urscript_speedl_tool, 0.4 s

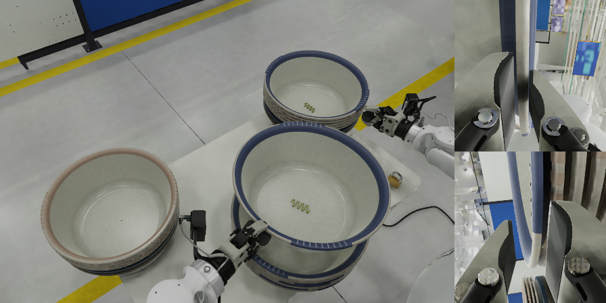R 448 823 816, -67 14 73, 9 99 -10, 20. L 71 679 340, 69 13 72, 8 -99 10, 8. Camera 1043, 0 78 62, 100 0 0

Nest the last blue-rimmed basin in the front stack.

speedl(in_tool([0.003, -0.002, 0.014, 0.00, 0.00, 0.00]), a=5) # right
rq_move(216) # right
speedl(in_tool([-0.001, -0.011, 0.002, 0.00, 0.00, 0.00]), a=5) # left
rq_move(255) # left
